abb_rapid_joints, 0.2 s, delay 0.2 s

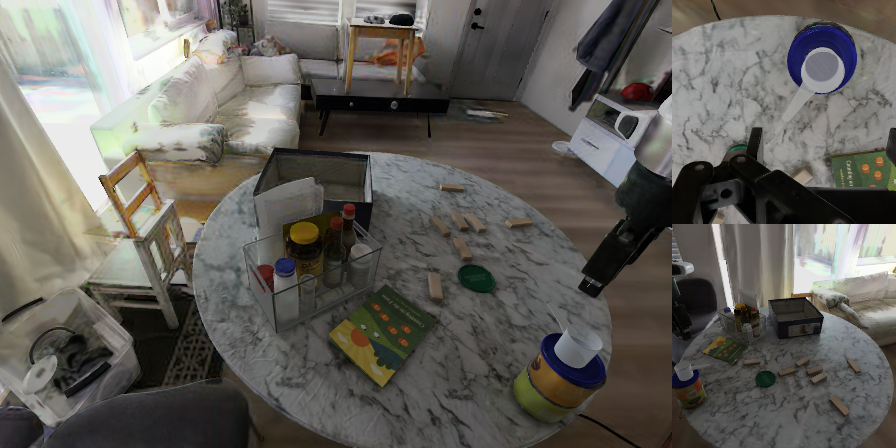R joints -1 -28 1 -146 -7 117 4, 384 -30 278, -4 -11 -99, 3 99 -11, 89. Camera 380 451 578, 59 -51 -62, -61 -79 7
MoveAbsJ [-1.4,-28.1,0.6,-146.1,-7.0,117.1,3.9], vmax, fine, tool0;
g_MoveTo 88.8;

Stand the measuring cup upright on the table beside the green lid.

MoveAbsJ [-2.9,-30.8,-1.7,-159.3,-1.4,130.1,10.5], vmax, fine, tool0;
